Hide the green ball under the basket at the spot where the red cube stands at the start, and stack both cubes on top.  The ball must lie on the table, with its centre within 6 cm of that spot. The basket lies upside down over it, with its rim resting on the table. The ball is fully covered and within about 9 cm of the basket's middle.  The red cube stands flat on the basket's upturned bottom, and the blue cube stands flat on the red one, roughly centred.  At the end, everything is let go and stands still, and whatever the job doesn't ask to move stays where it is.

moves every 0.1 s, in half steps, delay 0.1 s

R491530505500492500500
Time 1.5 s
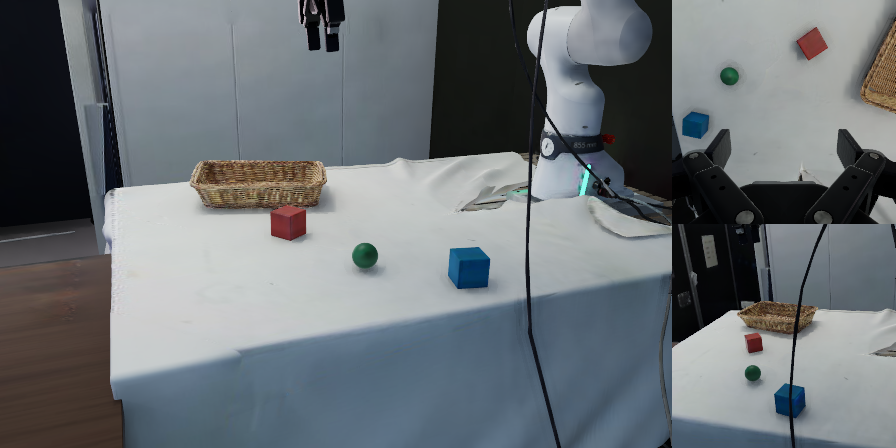C520 R495520506508600500464503593087e600435548

R482560508499484502500
R468604515500476504500
R463622518500470506500
R462626519500466506500
R460624519498466506500
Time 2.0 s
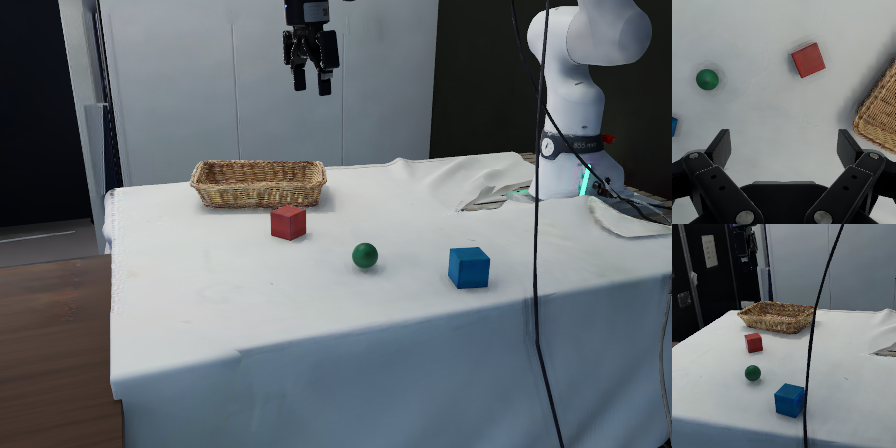C520 R489541509505600501445502584087e593438545

R461624517499468504500
R461626517497468503500
R462622515496468505500
R462616515496468505500
R473588509499476504500
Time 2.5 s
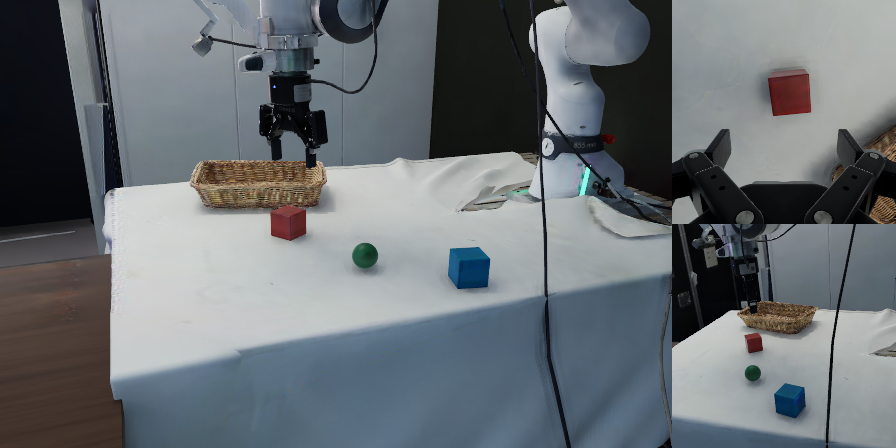C520 R479574515502600501423501563087e579447540

R483566500497486503500
R491526494497494501500
R498504499
R499494502
R501496498
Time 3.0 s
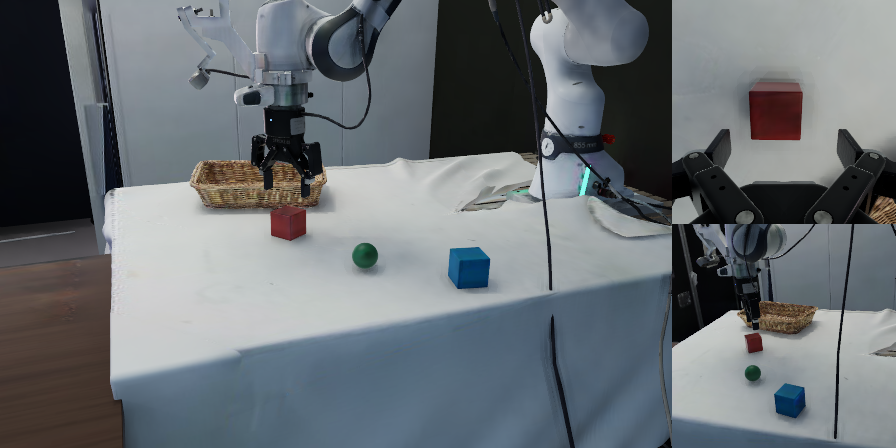C520 R476585516500600500417500556087e571453538

hold
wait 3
R500532500500496500500
R501566498500494500500
R499584497499494502500
R497574497499494502500
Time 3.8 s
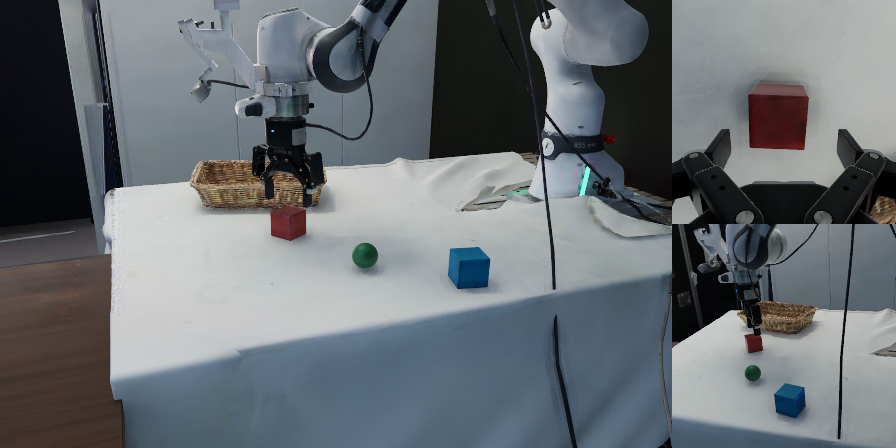C520 R477593515501600500415501553087e569456537

R495528496499498502460
R494502498500500500460
R496494499500500500460
R500498500500500500460
R500502500500500500460
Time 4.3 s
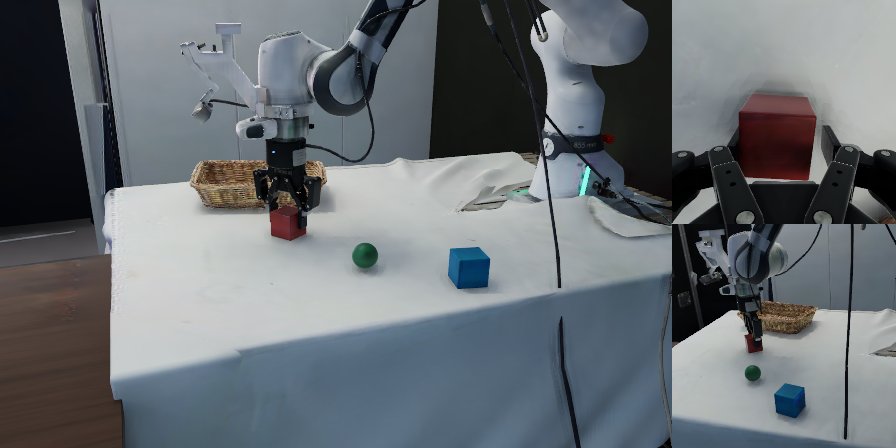C520 R477600515500600500414500552059e565460536

R500500500499500502460
R500500500500500500460
R500500500500500500460
R501472496500500500460
R501442492
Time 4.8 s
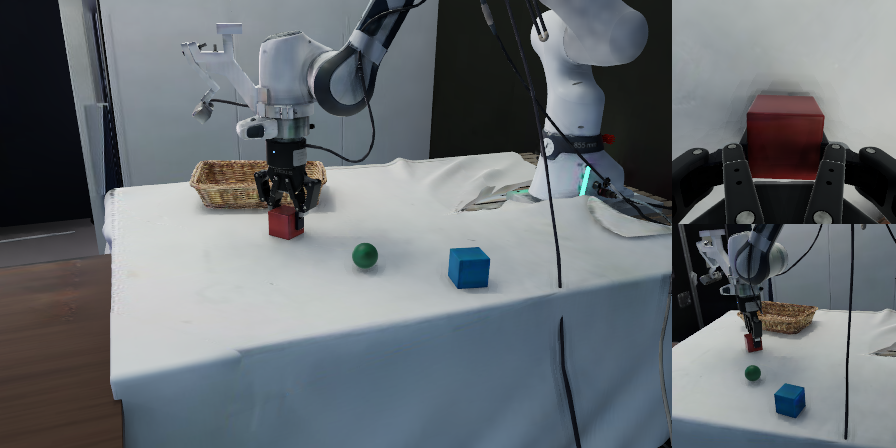C520 R477600515500600500414500552050e566460536

R518440445
R535460402
R544496367
R541502370
R529494384
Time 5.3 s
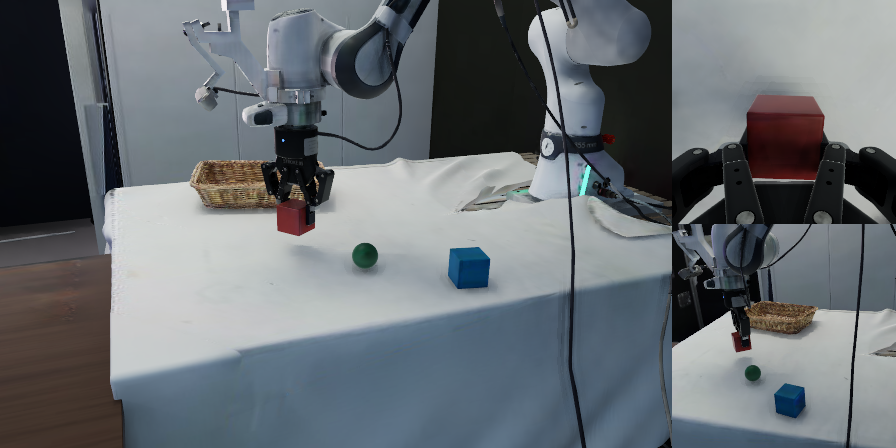C520 R484591493500600500414500551050e572456530

R530490387
R533494380
R535496374
R524518406
R514538437
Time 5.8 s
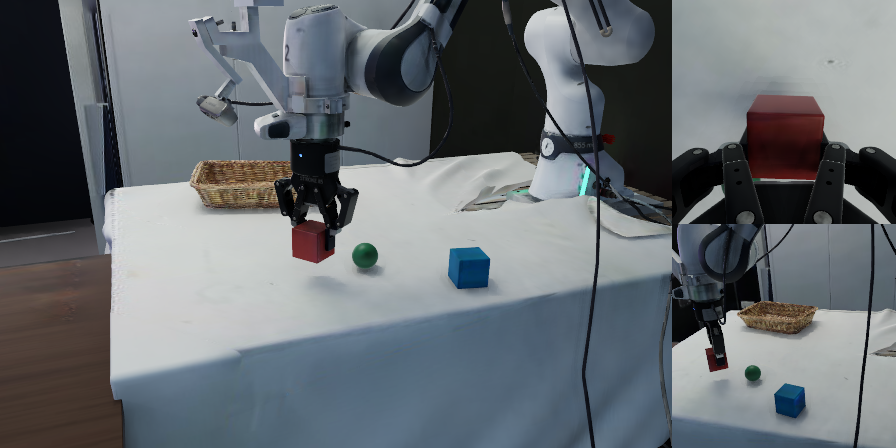C520 R493590462500600500414500551050e575460520

R502548479
R494538493
R496518499
R496510499
R499506497500500500526
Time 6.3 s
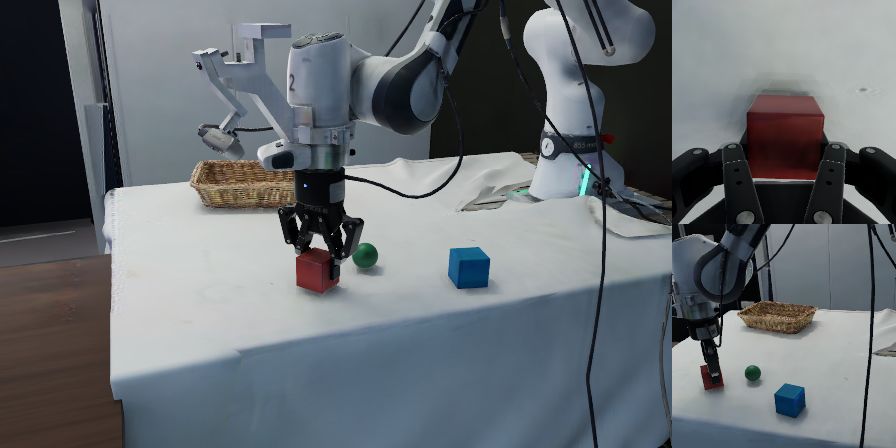C520 R494599458500600500414500552050e573466515

R499504497500500500526
R497498497500500500526
R499498497500500500521
R500500500500500500511
hold
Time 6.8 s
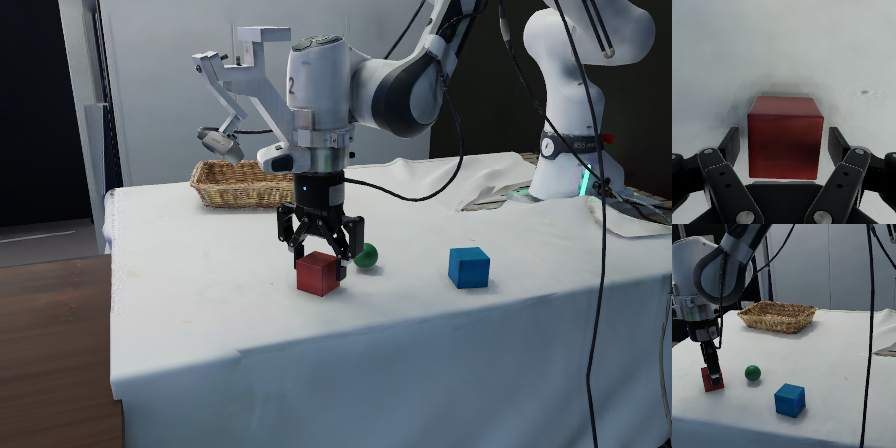C520 R494599457500600500414500552076e573466515

hold
hold
R500468500
R500436500
R526410527
R551412555
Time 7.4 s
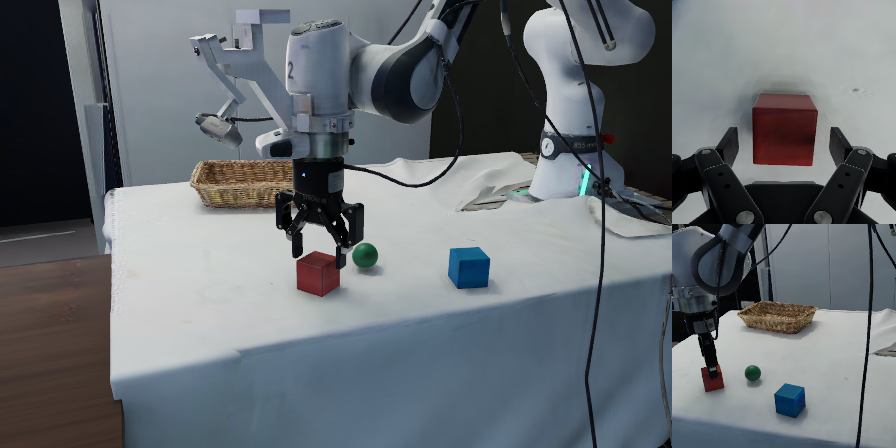C520 R494591457500600500414500552077e575462517

R581456584
R587488590
R566520567
R539528542
R510516513
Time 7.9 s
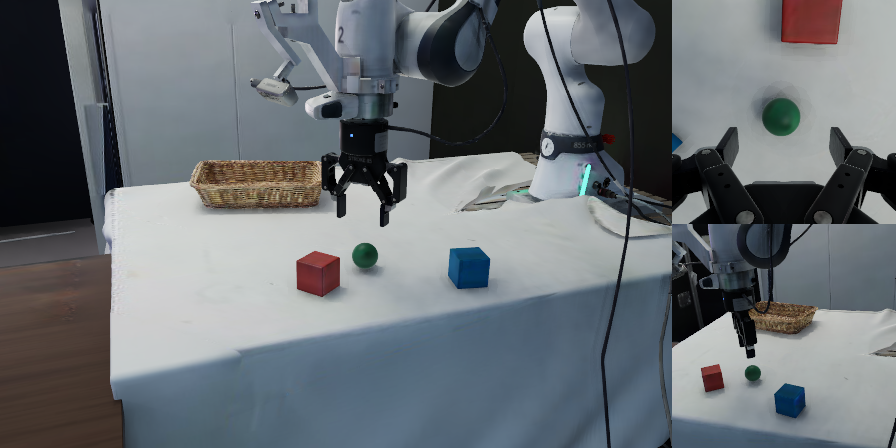C520 R512584475500600500415500552077e587446528

R503504503
R498496499
hold
hold
hold
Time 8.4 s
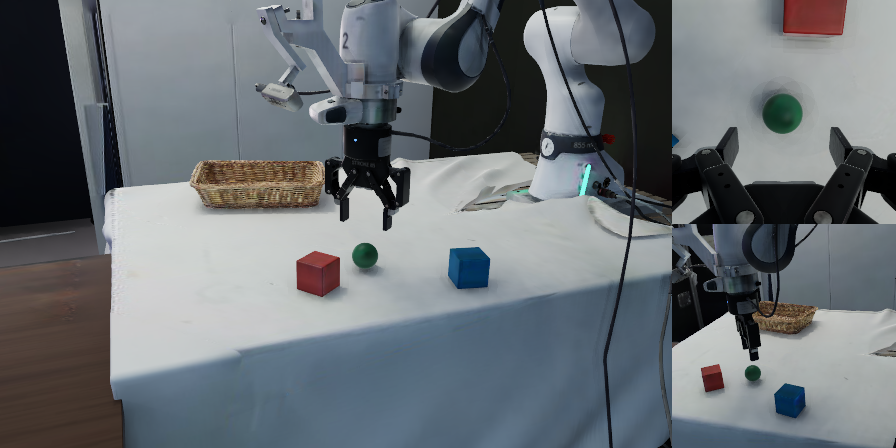C520 R512586476500600500414500552077e586447528

hold
R500532500
R500564500
R499584497
R498574495
R496530494497500501460
R495504496498500499460
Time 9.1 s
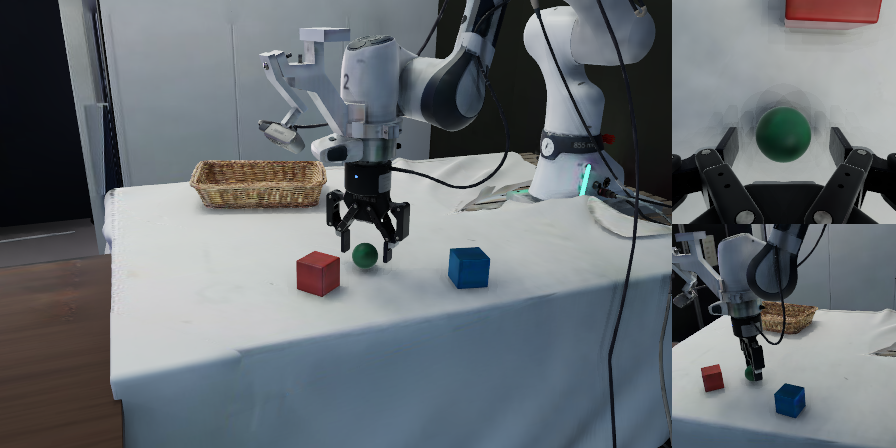C520 R513601476500600501414500552075e581453523

R499496497498500499460
R501498498498500499460
R501500498500500500460
R501500498500500500460
R500500500500500500460
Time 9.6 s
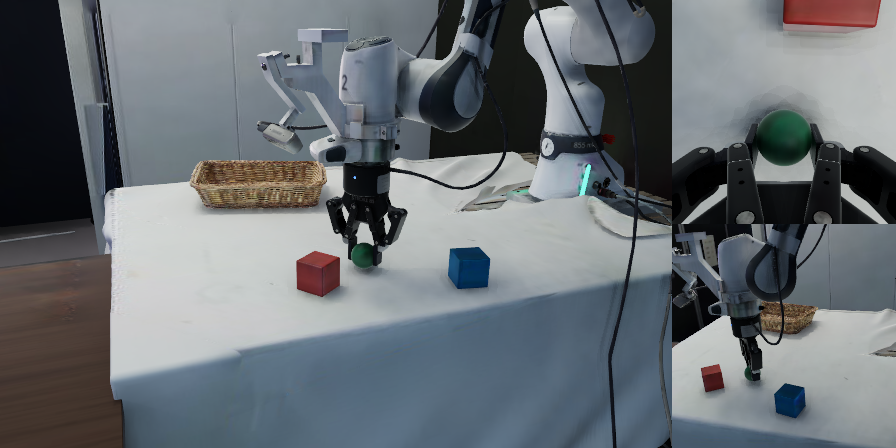C520 R512601476500600500414500552044e581453523

R497474501500500500460
R497446503
R467442539
R441460573
R415494600
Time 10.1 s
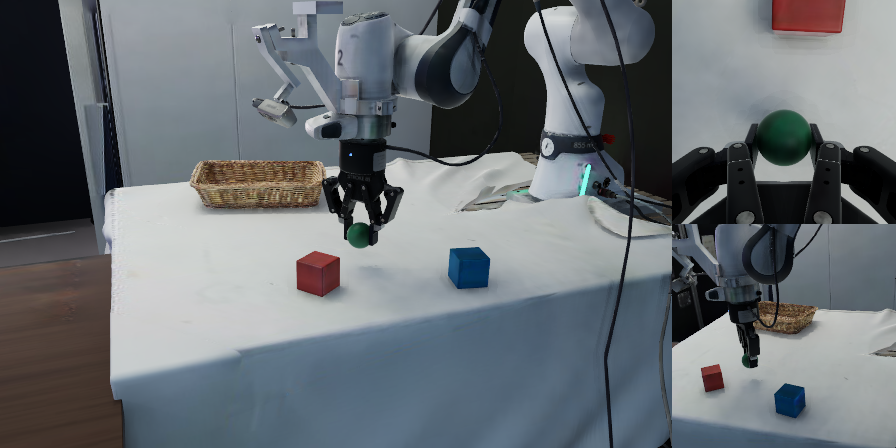C520 R509591479500600500414500552044e583449527

R416502593
R421496579
R421492580
R418496588
R418500588
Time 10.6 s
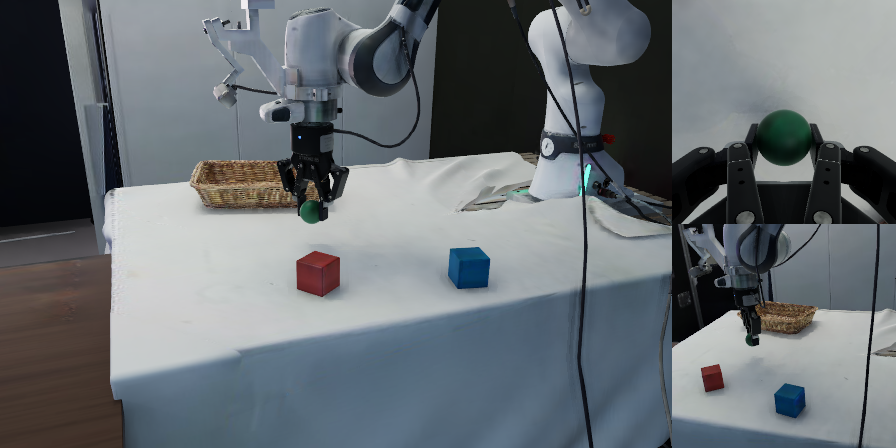C520 R487590504500600500414500552044e575452534

R444524555
R467544530
R490548503
R494536498
R496516499
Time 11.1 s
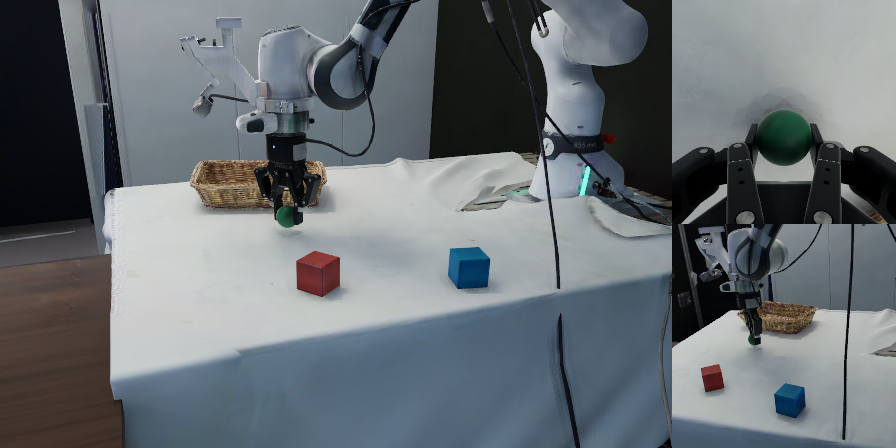C520 R477598516501600501414500552044e566459537

R496510499
R499510497500500500529
R499506497500500500529
R498500499499500502529
R496498499499500502523
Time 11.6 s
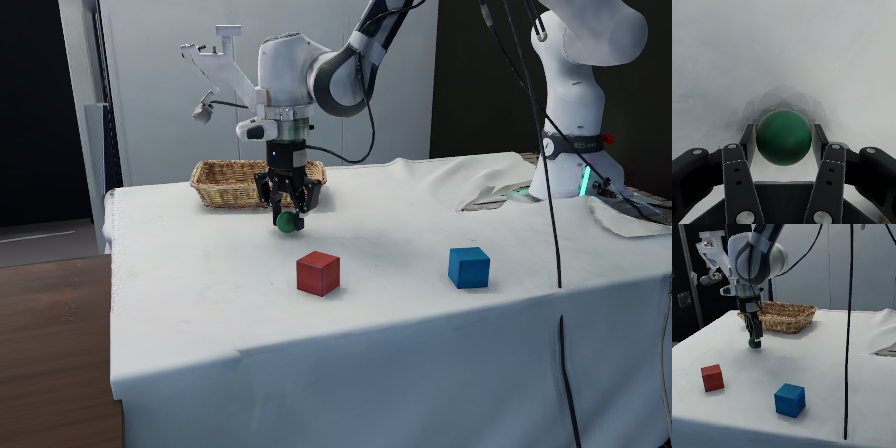C520 R477600515500600500414500551055e565460537

R500500500500502500513
hold
hold
hold
hold
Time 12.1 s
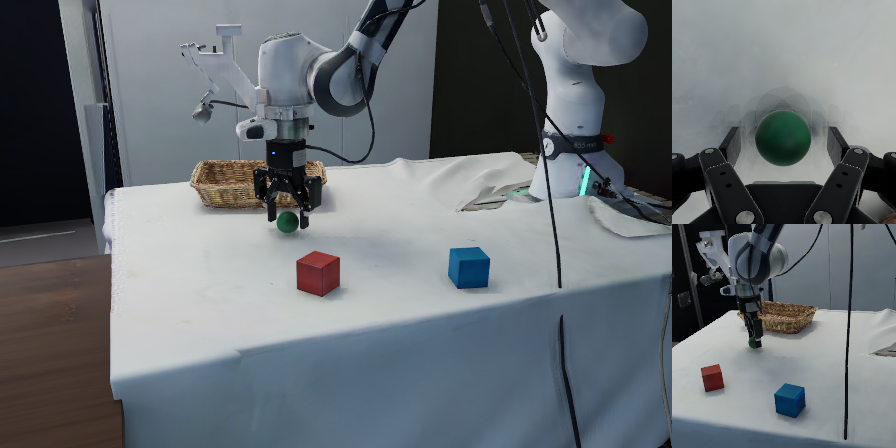C520 R477600515500600500415500552073e566460537

R498472499
R500446500
R494424509507518509494
R493426519514536519494
R483452536523546524488
R473470545525548525493
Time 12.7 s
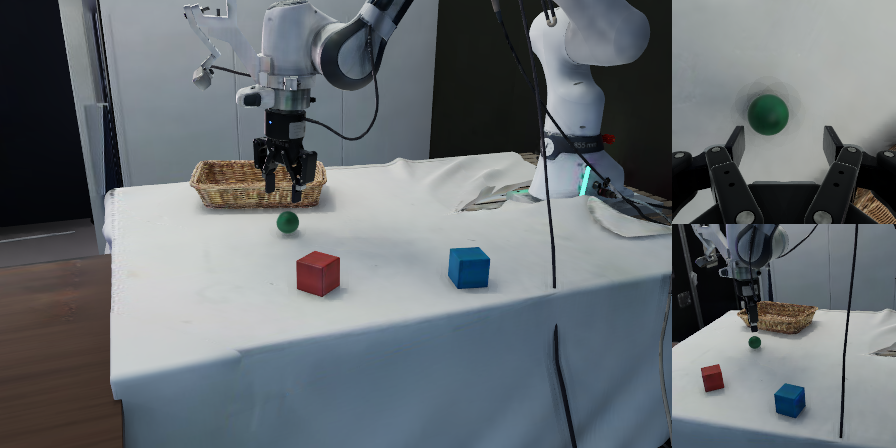C520 R474586518492599507426490566067e572454535

R457482565530550523489
R456488567531550521500
R456490562533550515500
R457488560533548513500
R459486561533548509500
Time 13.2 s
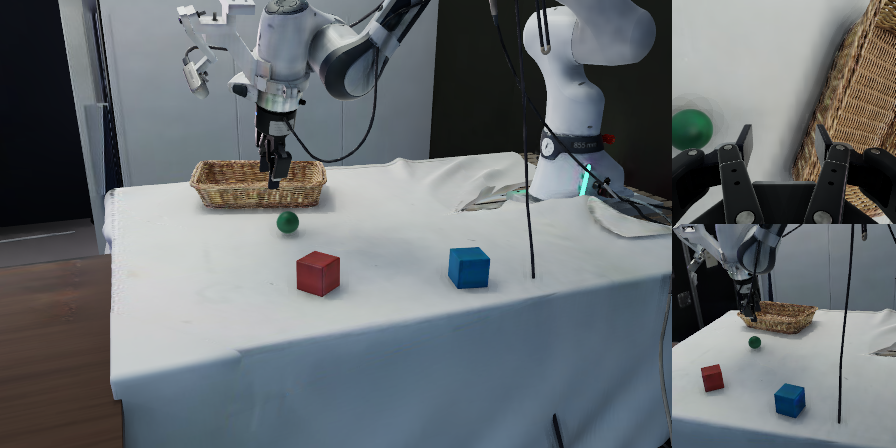C520 R465581533485592537466460585055e574458525

R459486559531546508500
R471502540523532503500
R480514522516522502500
R493514508506510500500
R497504503
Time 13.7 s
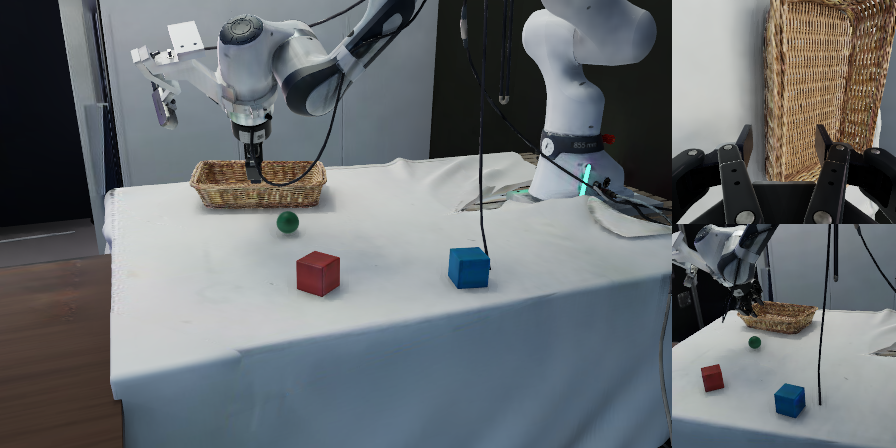C520 R458581544495581558494441581055e567471517

hold
hold
R503504503
R502504501
hold
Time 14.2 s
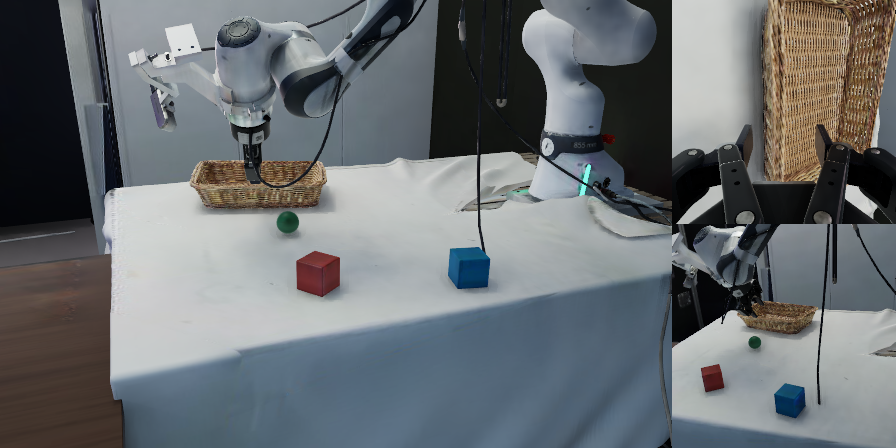C520 R458581544496581559494441581055e566472517

hold
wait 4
R499522514500500500487
R498542527500500500487
R497556533500500500488
R498550527
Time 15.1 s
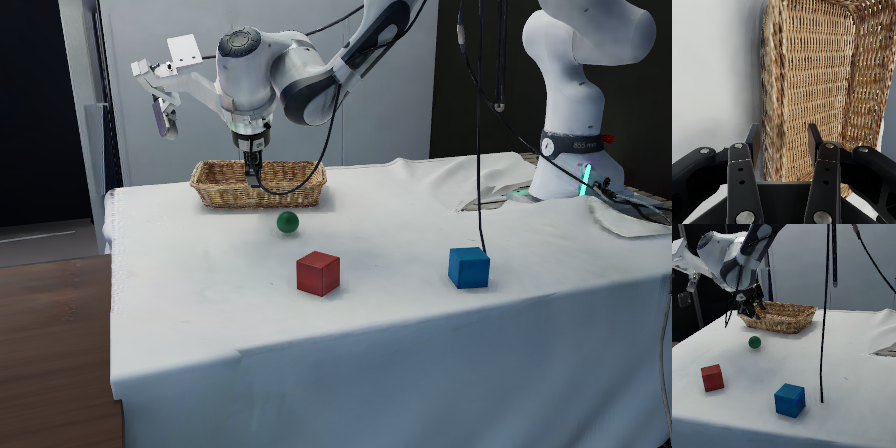C520 R457586547496581559494441580042e565474517

R499522508499500502460
R500504500499502502460
R501496498500502500460
R503498499500500500468
R503498499500500500478
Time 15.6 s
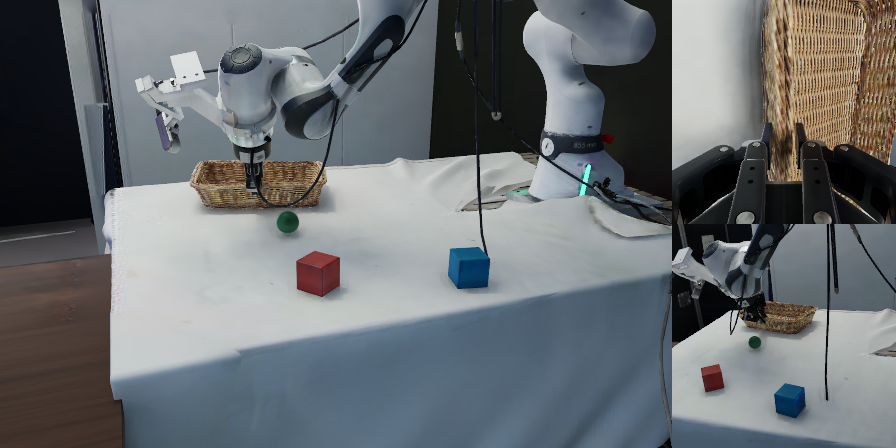C520 R457591550495581559494441581018e563477517

R502498501500500500485
R502498501500500500486
R502498501500500500486
R502468501
R500438500
R503394497490500498490
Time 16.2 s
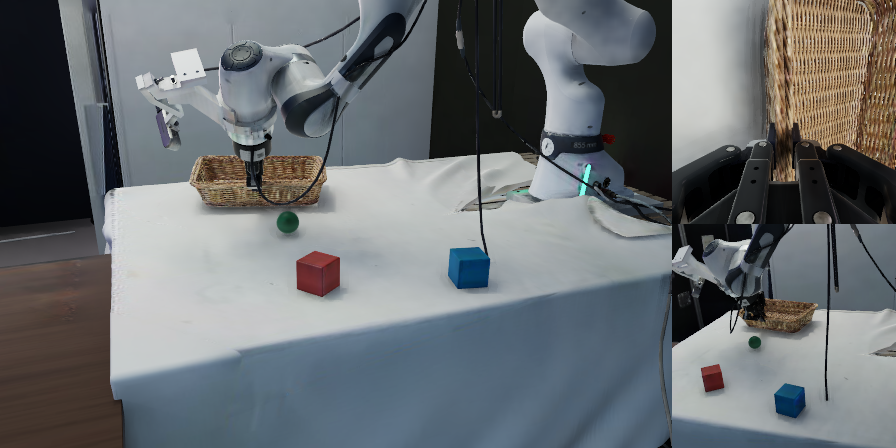C520 R457588550495581558494441581014e564474519

R504376495482500497490
R510374485463496496490
R515384474450494495490
R523408459440492493490
R525422458436492492490
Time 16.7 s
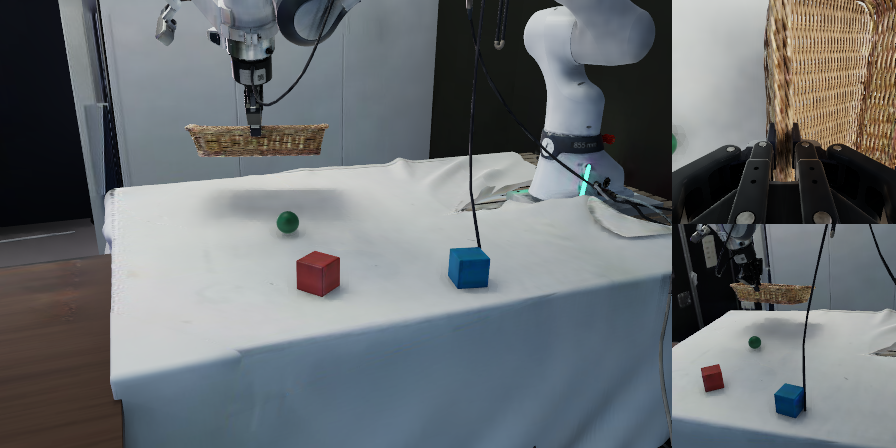C520 R459557545496595532491468594014e573454531

R524440449435490489490
R524444449435490489490
R521452446435490489490
R521458446435490489490
R523472449436490488490
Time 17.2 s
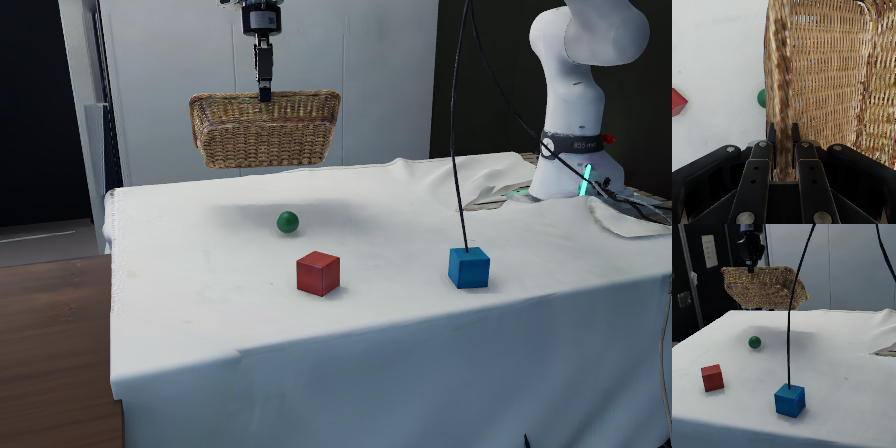C520 R466541532505597474483526595014e578446547

R523478449437490486490
R521480448437490486490
R519476447438490484490
R521478448436492483490
R522486451436490481490
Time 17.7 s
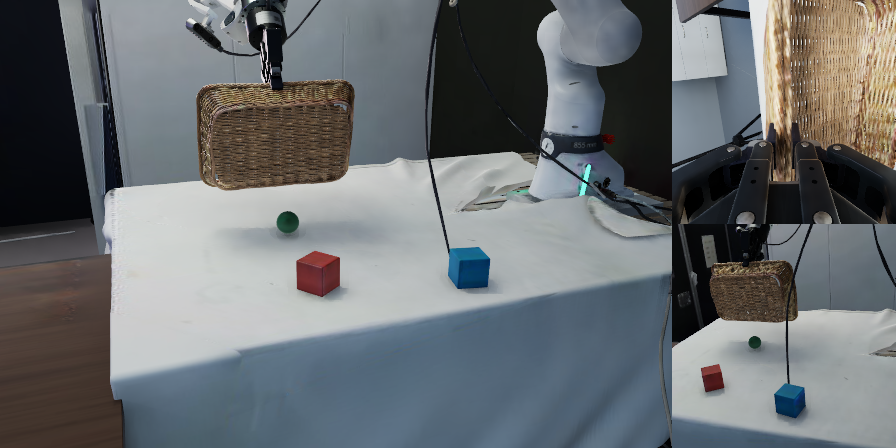C520 R473535518521565427483576563014e571451555

R521506452436490481490
R518518454439490480490
R514556458445494482490
R513588467453494483490
R503598488473496492490
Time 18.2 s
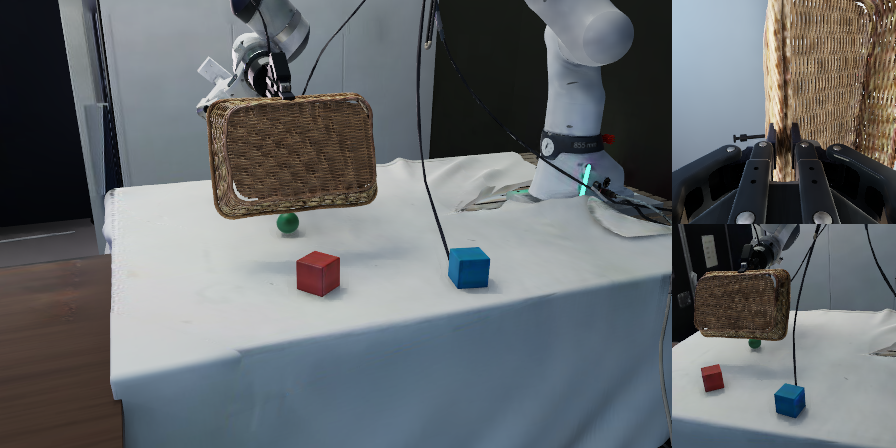C520 R480542507534515407496599515014e557467561

R493584506490498498490
R481540525
R486516531
R488516530
R492520527
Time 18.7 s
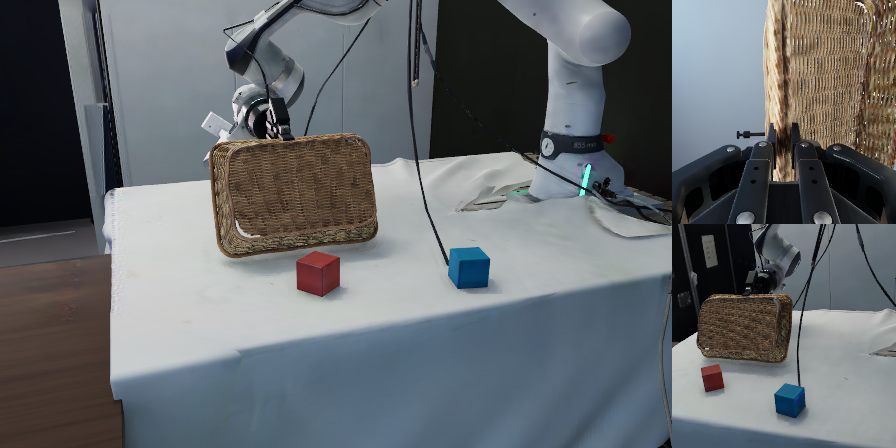C520 R478558510535508406498600507014e549482565

R487524533506498502514
R480530544515500506513
R482540546527500508527
R485544537530500510526
R495532517528498511535
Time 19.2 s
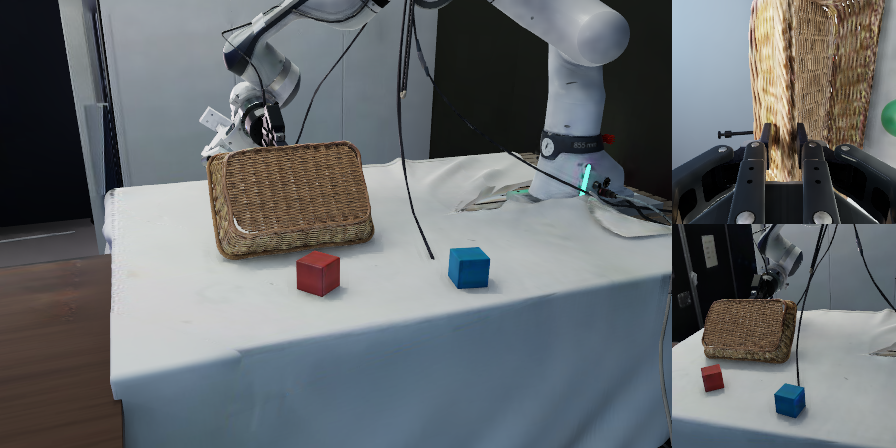C520 R475565519534519408494598518028e548485566

R494530510528498511526
R497536514526500510534
R498544516522502509525
R497560518519502507526
R495570517517500505516
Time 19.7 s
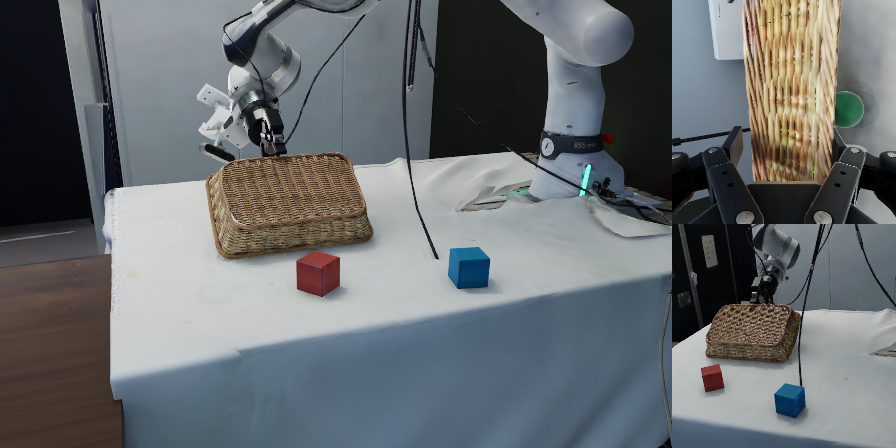C520 R473575523531543415486591540074e549481562

R493568519512498503508
R493562519506498502500
R493542519
R490530520502500501500
R489510523
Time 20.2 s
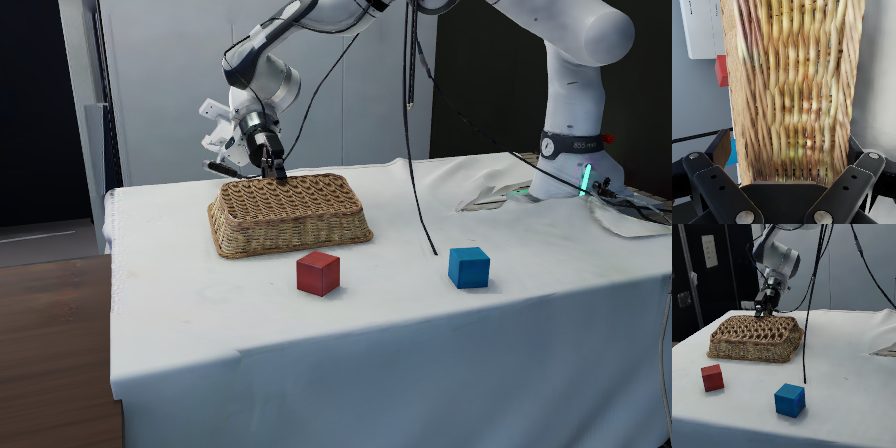C520 R472590527531549419484587546087e546487562

R487500527
R487498533
R486500535
R487502533
R488502530
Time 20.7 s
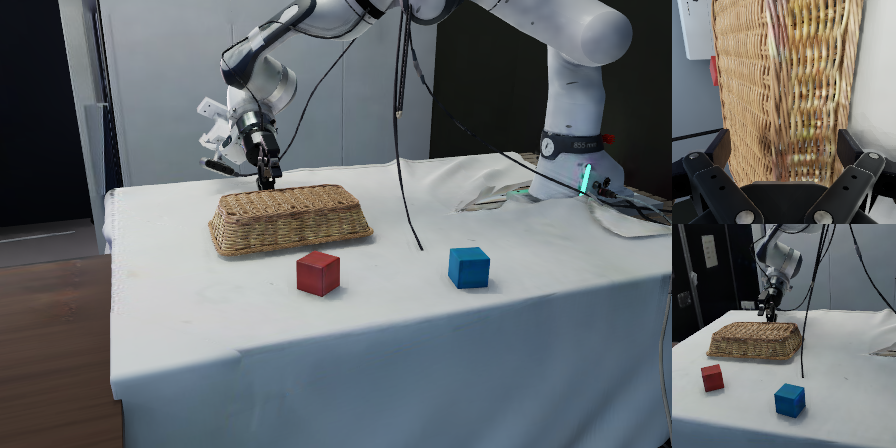C520 R469590535531550419483587547087e545492565

R493500519
R497500507
hold
hold
hold
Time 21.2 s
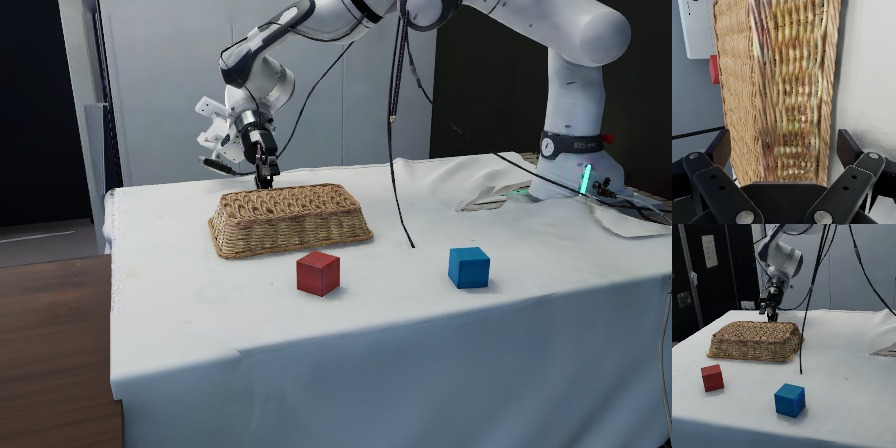C520 R468590537531550419483587547087e545494567

hold
hold
hold
hold
hold
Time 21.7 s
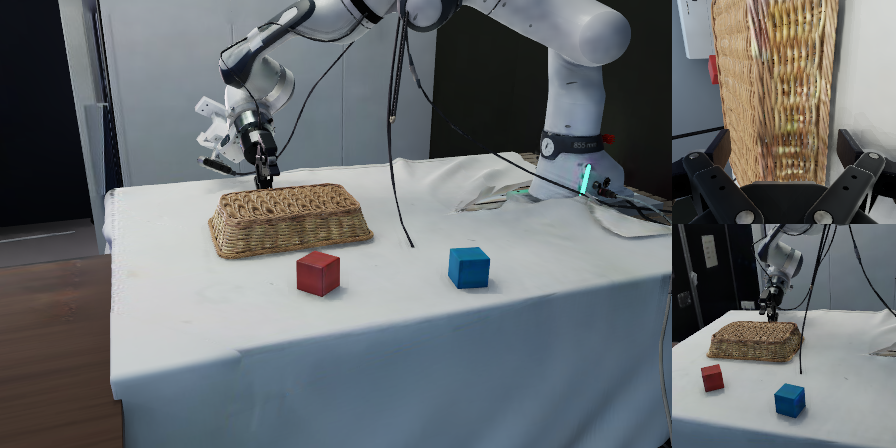C520 R468590538531550419483587547087e545493567

hold
R500468500
R500436500
R502388501504498501500
R504368501509496504500
R514372475520488508500
R522386451529480514500
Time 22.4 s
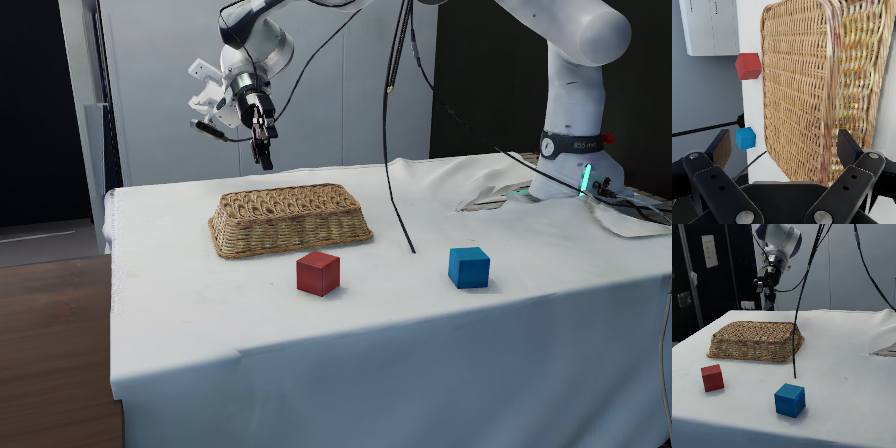C520 R468567538532554422480584550087e550480565

R534432404535476516500
R539466380536478518500
R548502373533478520500
R546510378531478519500
R543504381529480520500
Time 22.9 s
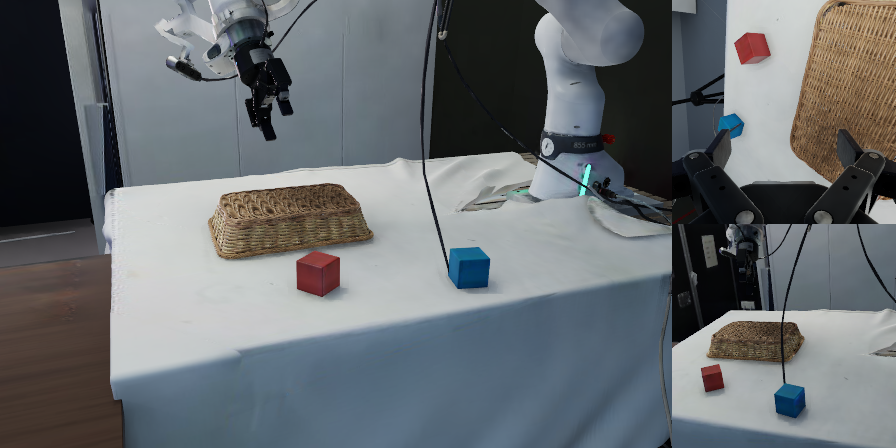C520 R476554511535578449456562565087e564459546

R541504381528480522500
R544504378528480526500
R544504378528478526500
R542506379526478527500
R540510383524480527500
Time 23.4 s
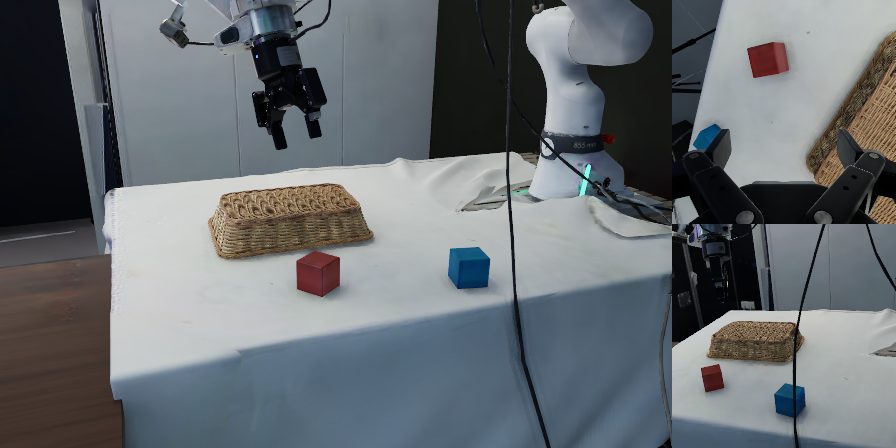C520 R487554478524595477432533565087e577451531

R534548399523480529500
R530578415523478529500
R513618456518484524500
R501630487514488519500
R494602510505494509500
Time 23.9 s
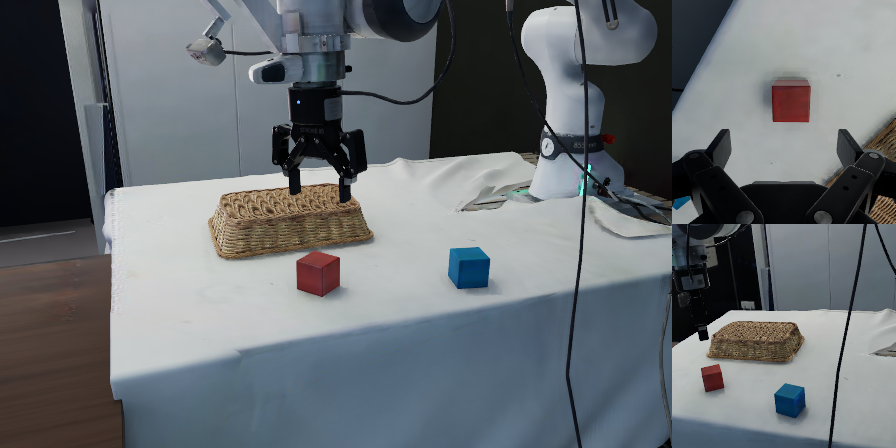C520 R494573456503600499416503555087e583455517

R494570509
R499524497
hold
R501496498
R504498501
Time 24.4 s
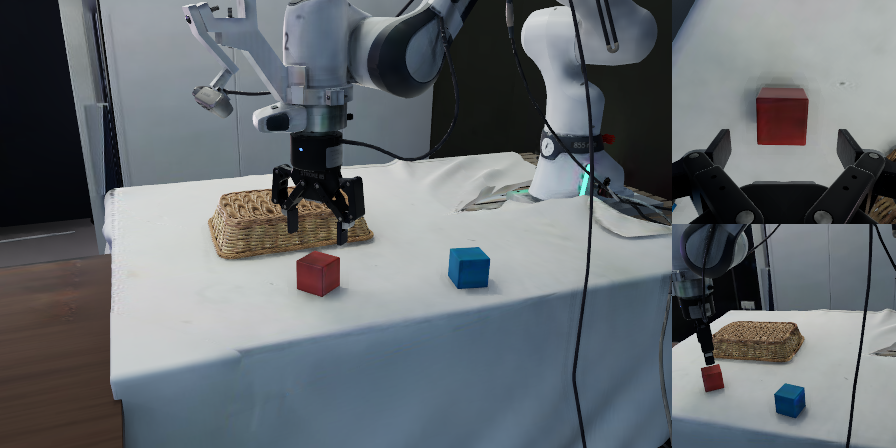C520 R493585457500600500415500553087e580460513

R503500503
hold
hold
hold
hold
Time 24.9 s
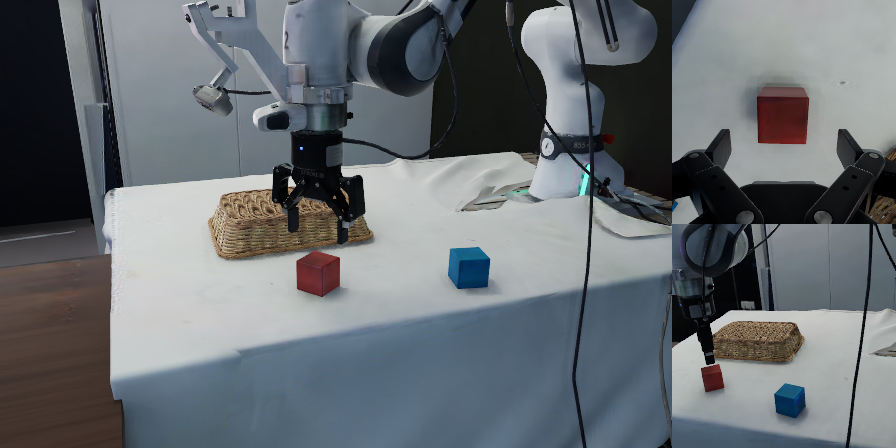C520 R494585457500600500415500553087e580461513

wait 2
R500532500
R500566500
R498586499
R497578497
R496530494499500502460
R498502495500500500460
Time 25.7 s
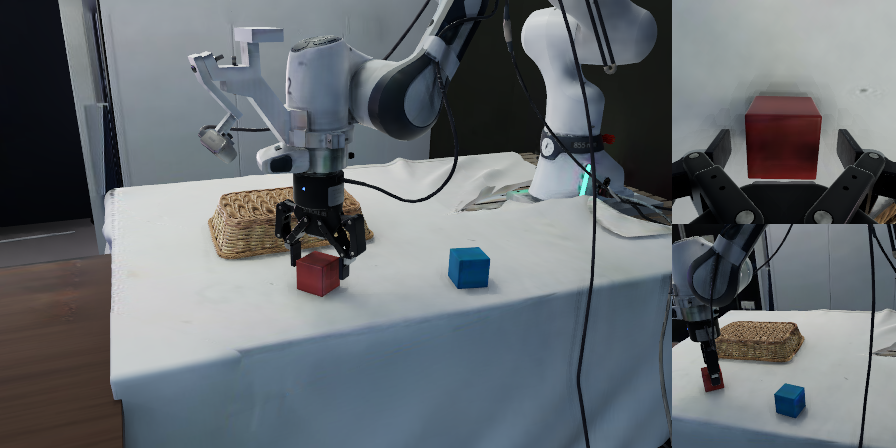C520 R494600457500600501415500553086e576467510

R499494497500500500460
R500500500500500500460
R497504501500500500460
R498502499500500500460
R498502499500500500460
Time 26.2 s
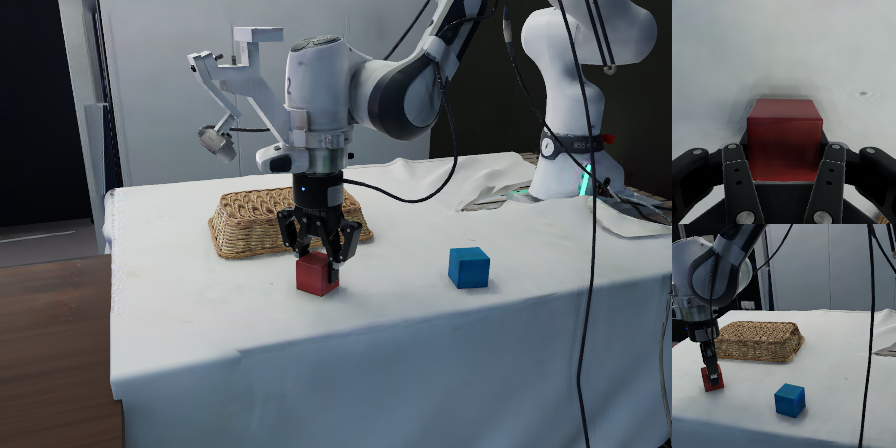C520 R494600457500600500415500553050e576467510

R500502500500500500460
R500472500500500500460
R500444500
R496404522500510500490
R491388544500518500490
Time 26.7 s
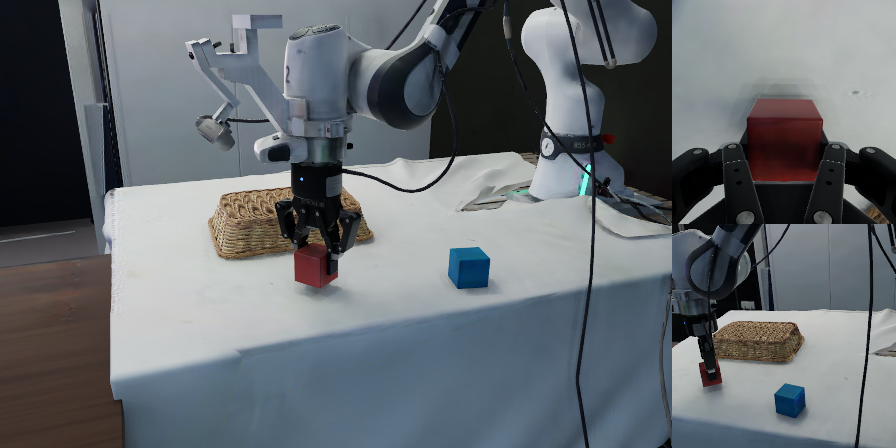C520 R493593457500600500416500554050e577464512

R482422590500522500490
R475462611501524498490
R471488628501524498490
R467482620500524500490
R472470614497522501490
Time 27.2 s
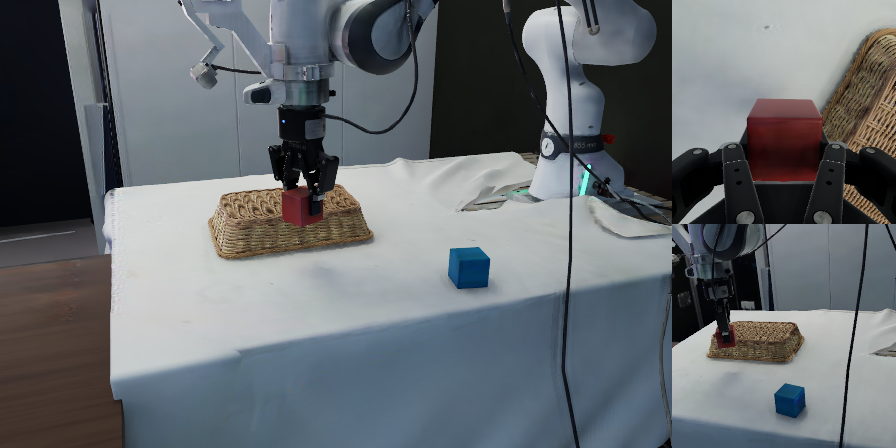C520 R486579482500600501429500571050e580454523

R474472614497524501490
R473480616498524499490
R471480617500524500490
R479504584500518500490
R489528556498516499490
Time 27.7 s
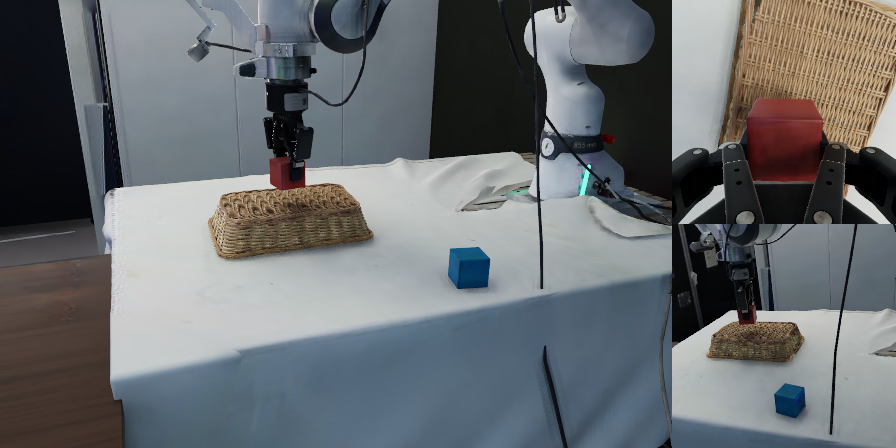C520 R477574513500600501446499584050e579450532

R498544516498508499490
R499540502
R501518492
R500508496
R500504500499502502526
